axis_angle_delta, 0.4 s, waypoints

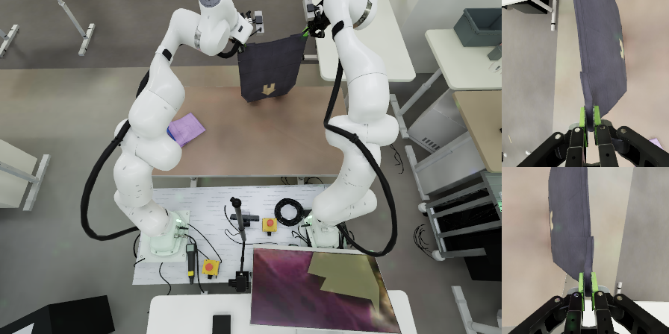R 705 -291 456, 34 43 -84, 87 19 45, 11. L 639 -12 457, 49 -24 -84, -87 -19 -45, 12. Camera -240 -25 1150, 41 -1 -91, -3 -100 0

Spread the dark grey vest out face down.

right position: -4.0 -1.1 -4.3; rotation: -0.26 0.97 0.00 13.1; gripper: 0.0
left position: -4.1 -1.0 -4.3; rotation: -0.22 0.98 0.00 14.5; gripper: 0.0
